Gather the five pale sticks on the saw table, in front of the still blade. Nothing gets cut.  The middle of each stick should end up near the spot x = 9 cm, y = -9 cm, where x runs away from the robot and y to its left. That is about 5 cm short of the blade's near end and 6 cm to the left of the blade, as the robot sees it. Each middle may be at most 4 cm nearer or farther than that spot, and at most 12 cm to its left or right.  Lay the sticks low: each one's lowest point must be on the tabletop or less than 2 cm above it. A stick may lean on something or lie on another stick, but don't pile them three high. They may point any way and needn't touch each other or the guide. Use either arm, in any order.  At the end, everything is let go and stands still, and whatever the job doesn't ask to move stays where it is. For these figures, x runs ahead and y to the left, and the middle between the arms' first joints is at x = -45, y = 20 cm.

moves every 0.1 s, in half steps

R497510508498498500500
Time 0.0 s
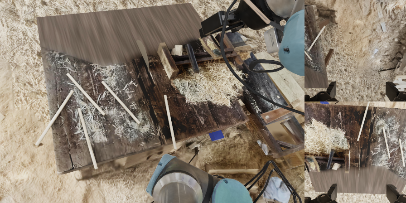C559 R558585353484588544407502462087 L391584290485587546407503464087

R488536527492496499500
R470580554484490501500
R444636580474484498500
R407696597466476496500
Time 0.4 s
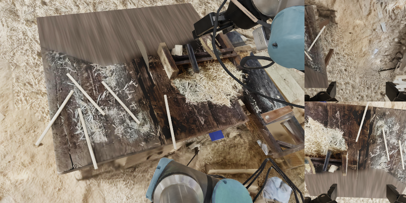C559 R555594359482591538409499459087 L391584290485587546407503464087

R416668578470480496500
R382712574467476490500
R348752553463474485500
R371708537471478486500
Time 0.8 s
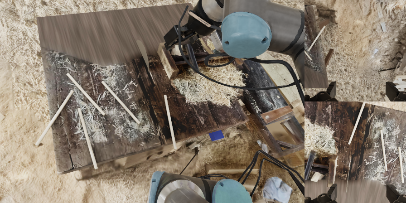C559 R541619368482596523413496450087 L391584290485587546407503464087

R343746512469474482500
R382684499479480484500
R360718474477478480500
R348740447476474476500
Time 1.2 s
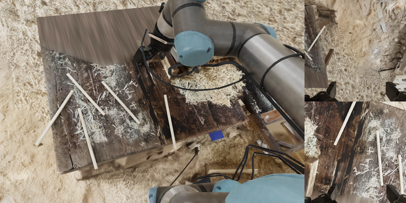C559 R525644369487599511418496443087 L391584290485587546407503464087

R377696449481480481500
R379700431482478479500
R395680424486480479500
R417648432489484483500
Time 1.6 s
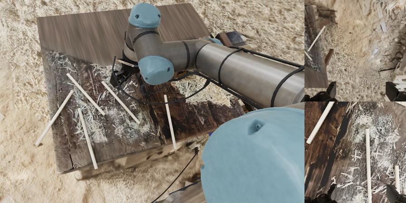C559 R510669362496600502423498436087 L391584290485587546407503464087

R444606448493488487500
R466564465497494492500
R483534481
R493518491
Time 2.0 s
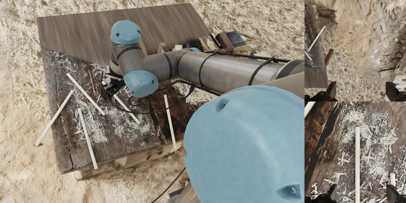C559 R504679357500600500426500433087 L391584290485587546407503464087

R496508496
R498504498
hold
hold
hold
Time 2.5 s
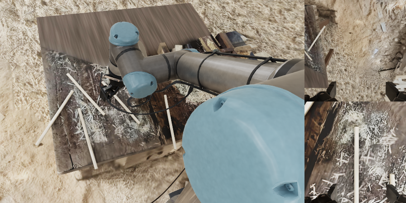C559 R504679356500600500426500433087 L391584290485587546407503464087

R504512500500500500460
R510524501500500500460
R514534501500500500460
R518540501
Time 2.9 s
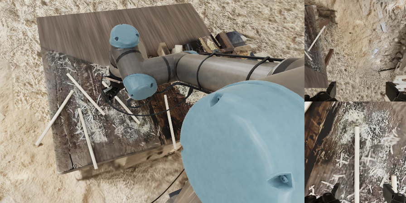C559 R504681356500600500426500433078 L391584290485587546407503464087

R516542501500500500460
R514542501500500500473
R510540501500500500486
R506536500500500500490
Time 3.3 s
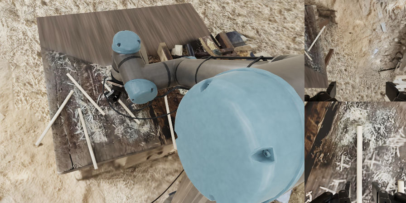C559 R506687356500600500426500433040 L391584290485587546407503464087

R504530500500500500495
R502522500
R502516500
R502510500500500500463
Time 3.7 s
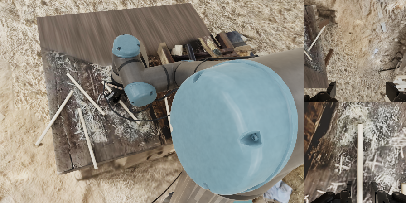C559 R506690356500600500426500433037 L391584290485587546407503464087

R502506502500500500463
R502504502500500500463
hold
R502502502500500500472
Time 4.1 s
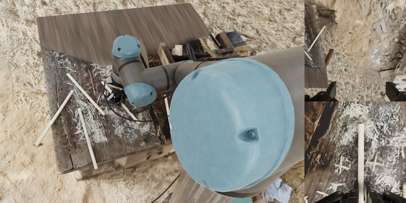C559 R507690356500600500426500433012 L391584290485587546407503464087

R502500500500500500486
R502490500500500500489
R502480500500500500489
R502466500500500500489
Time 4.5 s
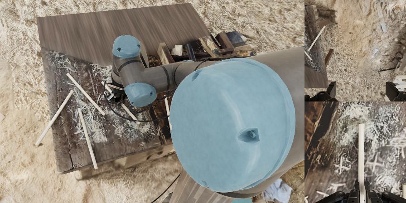C559 R507690356500600500426500433011 L391584290485587546407503464087

R500452502
R500450504
R500454504
R500464504
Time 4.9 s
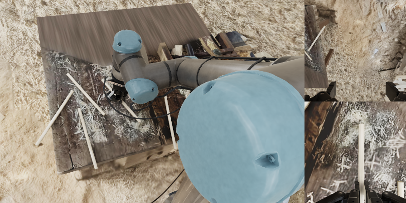C559 R507685356500600500426500433011 L391584290485587546407503464087

R500472502
R500482502
R500488502
R500492504
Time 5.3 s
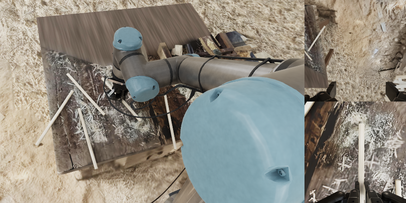C559 R507683356500600500426500433011 L391584290485587546407503464087

R500492504
R500494504
R500494504
R500494502
R500494502
R500496502
R500496502
R500496502
R500496502
R500496502
R500496502
R500496502
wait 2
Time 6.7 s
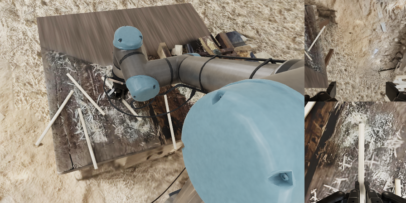C559 R507682356500600500426500433011 L391584290485587546407503464087

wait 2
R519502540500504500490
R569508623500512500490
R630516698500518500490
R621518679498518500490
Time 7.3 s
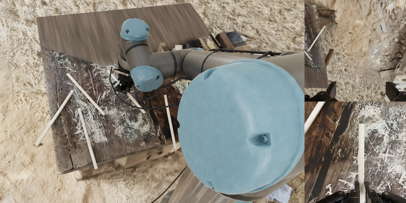C559 R513682368500600500423500436011 L391584290485587546407503464087

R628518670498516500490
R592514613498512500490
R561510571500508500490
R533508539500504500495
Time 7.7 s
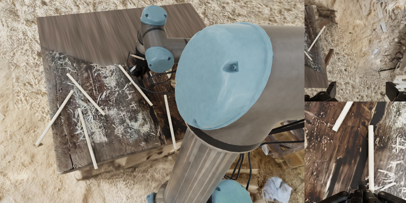C559 R526683384500600500420500440000 L391584290485587546407503464087

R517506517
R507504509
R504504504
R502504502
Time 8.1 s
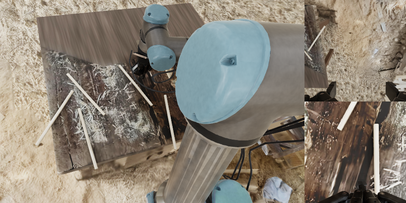C559 R527684386500600500420500441000 L391584290485587546407503464087

hold
hold
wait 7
R491502489500500500537
R483502481500498500537
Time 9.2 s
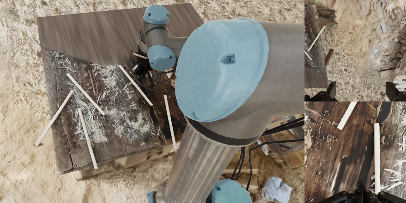C559 R527684386500600500420500441000 L391584290485587546407503464087

R476504472500498500537
R470506466500496500537
R470504466500496500528
R474512468500496500514
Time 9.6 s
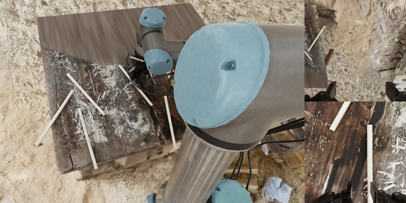C559 R524685382500600500420500440037 L391584290485587546407503464087

R478520472
R480526476
R485522481
R489524487
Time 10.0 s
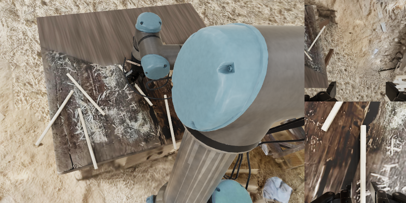C559 R522687380500600500421500439037 L391584290485587546407503464087

R495522492
R496518494
R498514496
R498510496500500500463
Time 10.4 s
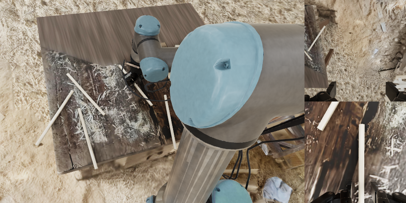C559 R521690379500600500421500439037 L391584290485587546407503464087

R498508496500500500463
R498506496500500500463
R498504498
R500502498500500500472
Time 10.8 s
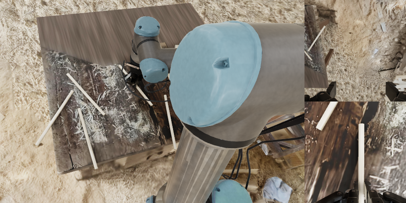C559 R521690379500600500421500439012 L391584290485587546407503464087

R500502498500500500486
R500490498500500500489
R500480498498500500489
R500466498498500500489
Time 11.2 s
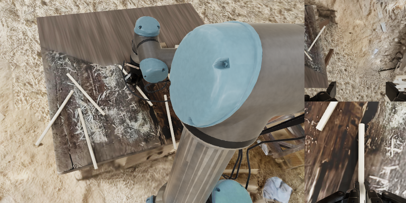C559 R521690379500600500421500439011 L391584290485587546407503464087

R500452498
R498452500
R498456500
R498466500
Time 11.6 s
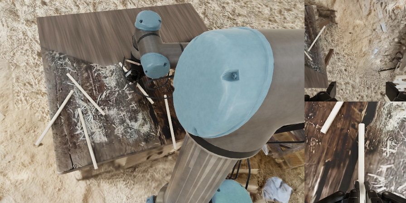C559 R521685379500600499421500439011 L391584290485587546407503464087

R498474500
R500482500
R500488500
R500492500
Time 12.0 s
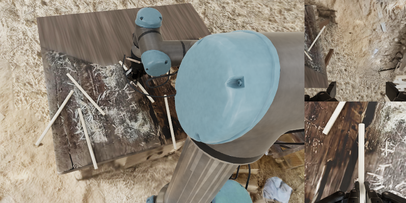C559 R521683379500600499421500439011 L391584290485587546407503464087

R498494502
R498496502
R498496502
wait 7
R507506509
R517510517
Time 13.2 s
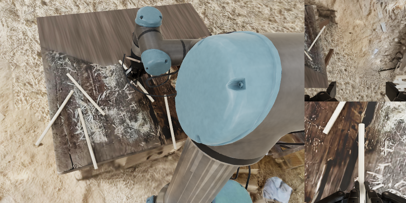C559 R521682379500600499421500439011 L391584290485587546407503464087

R522514526500502500490
R528518530
R530518534
R524514526
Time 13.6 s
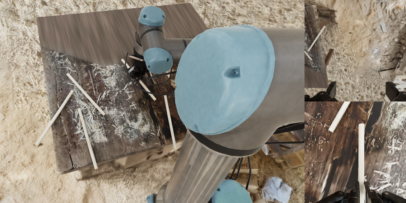C559 R523683382500600499421500439011 L391584290485587546407503464087

R522520524500502500490
R519526519
R517532517
R513532515500502500490
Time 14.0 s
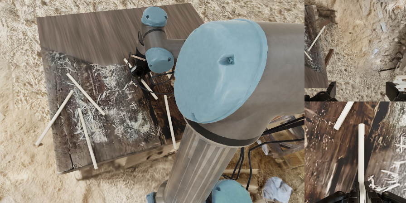C559 R526686385500600500420500440011 L391584290485587546407503464087

R509530511
R508528507
R506522504
R504518500
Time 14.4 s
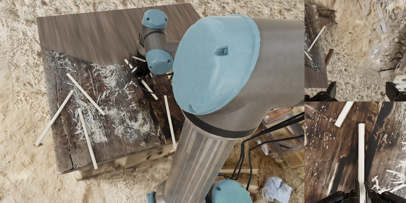C559 R527688386500600500420500440011 L391584290485587546407503464087

R504514498500502500514
R502512498500502500510
R502510498500500500510
R502508498500500500510
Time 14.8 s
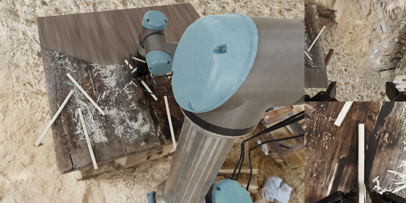C559 R527689386500600500420500441018 L391584290485587546407503464087

R502498498498500500508
R502488498
R502474496
R502460500
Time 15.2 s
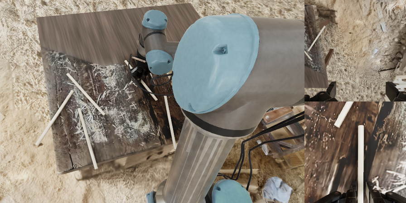C559 R527688386500600500420500441021 L391584290485587546407503464087

R502458500
R502462500
R502470500
R502480500
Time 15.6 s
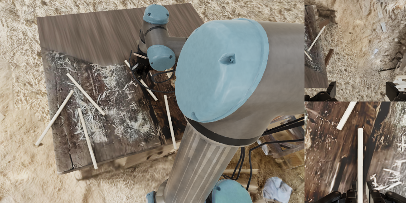C559 R527684386500600499420500441021 L391584290485587546407503464087

R502488500
R502492500
R502496500
hold
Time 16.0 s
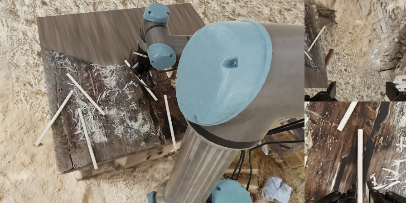C559 R527683386500600499420500441021 L391584290485587546407503464087

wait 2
R513498491500504500500
R545490461500514500500
R584482416500530500500
R622480363500546500500
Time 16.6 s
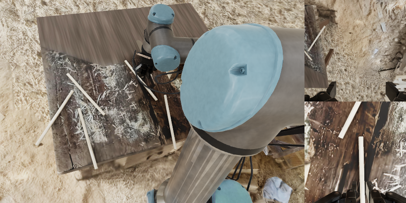C559 R532681382500600499416500445021 L391584290485587546407503464087

R646484316500560500500
R648496282500566500500
R613502322500554500500
R595514321500552500500
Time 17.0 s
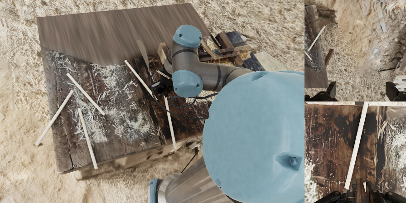C559 R547679362500600500406500465021 L391584290485587546407503464087

R572524337500546500500
R554524364500540500500
R535520402500528500500
R521516439500518500500
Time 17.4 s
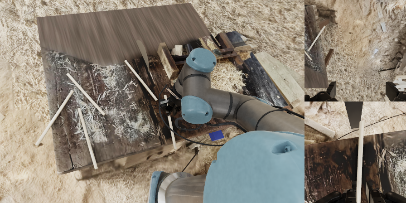C559 R556681343500600500401500483021 L391584290485587546407503464087

R510510467500510500500
R505506482
R503504492
R500502496
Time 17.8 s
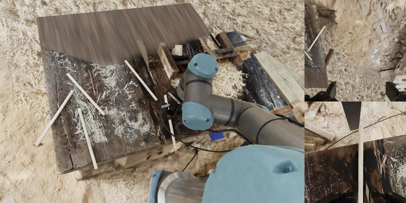C559 R557682340500600500401500486021 L391584290485587546407503464087

R500502496
hold
hold
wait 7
R500512502500500500516
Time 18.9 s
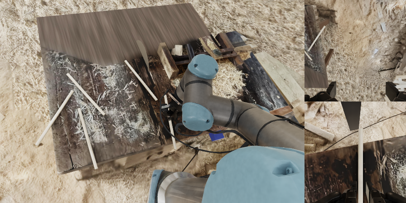C559 R557682340500600500401500487021 L391584290485587546407503464087

R498524500500500500516
R498532500500500500516
R498536498500500500516
R498538498500500500508
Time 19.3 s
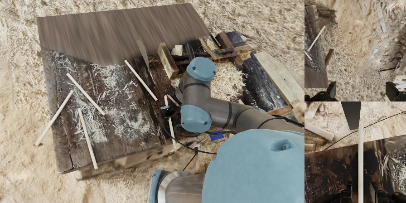C559 R557685340500600500401500487037 L391584290485587546407503464087

R498528498
R498524498
R498522498
R498518498
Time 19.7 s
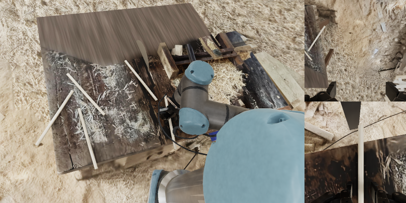C559 R557688340500600500401500487037 L391584290485587546407503464087

R500514500
R500510500500500500463
R500506500500500500463
R500504500500500500463
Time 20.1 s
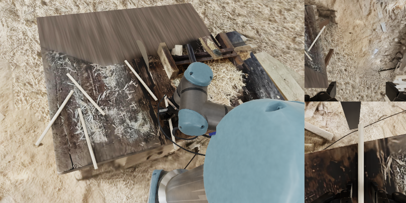C559 R557690340500600500401500487037 L391584290485587546407503464087

hold
R500502500500500500472
R500502500500500500486
R500490500500500500489
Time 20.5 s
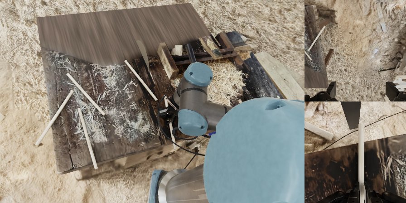C559 R557690340500600500401500487011 L391584290485587546407503464087

R500480500500500500489
R500466500498500500489
R500454502
R500454502
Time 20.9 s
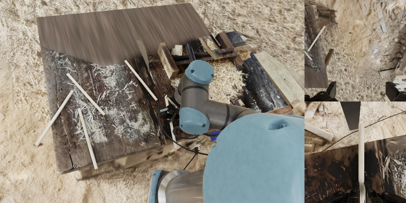C559 R557687339500600500401500487011 L391584290485587546407503464087

R500456502
R500466502
R500474502
R500484502
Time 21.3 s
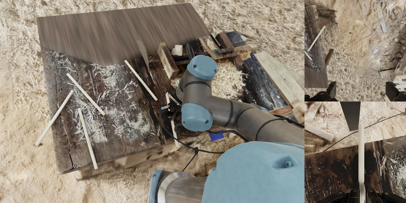C559 R557683339500600499401500487011 L391584290485587546407503464087

R500490502
R500494502
R500496502
hold
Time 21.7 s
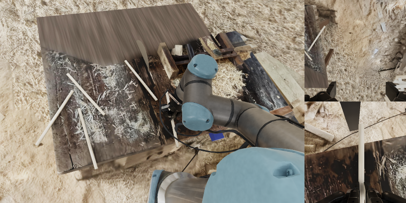C559 R557682340500600499401500487011 L391584290485587546407503464087

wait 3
R499496514500496500490
R490490551500484500490
R474484606500470500490
R452482665500454500490
R426490713500440500490
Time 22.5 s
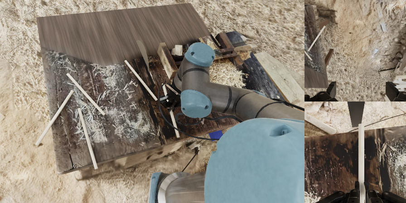C559 R554680351500600500403500476011 L391584290485587546407503464087

R400506741500432500490
R414512690500446500490
R402526683500448500490
R404534659500452500490
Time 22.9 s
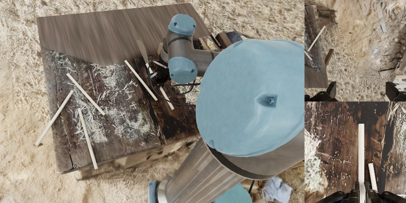C559 R544680376500600500412500453011 L391584290485587546407503464087

R416534630500460500490
R439528590500472500490
R462522553498482500490
R480514527498492500490
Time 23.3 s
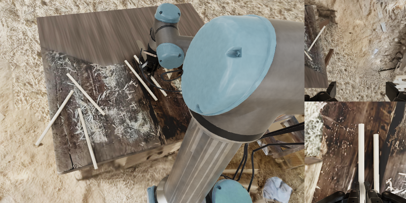C559 R535683389500600500419500442011 L391584290485587546407503464087

R489508511
R496506506
R498504502
R500504500
